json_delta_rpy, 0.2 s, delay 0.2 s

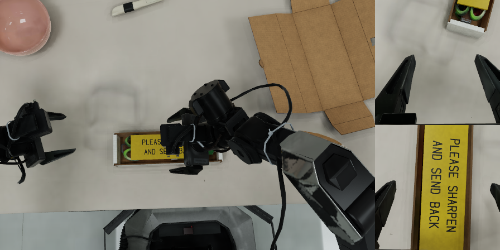R 321 26 69, 0 67 -74, 100 -1 0, 99. L 349 245 126, 18 -68 -71, -97 -26 1, 66. Camera 202 5 909, 19 -1 -98, -7 -100 0

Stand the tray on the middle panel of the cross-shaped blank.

{"right": {"position": {"x": 1.1, "y": 0.4, "z": -18.5}, "rotation": {"roll": 0.4, "pitch": -0.4, "yaw": -0.9}}, "left": {"position": {"x": 0.1, "y": -0.4, "z": 0.7}, "rotation": {"roll": -0.1, "pitch": -0.2, "yaw": 0.2}}}
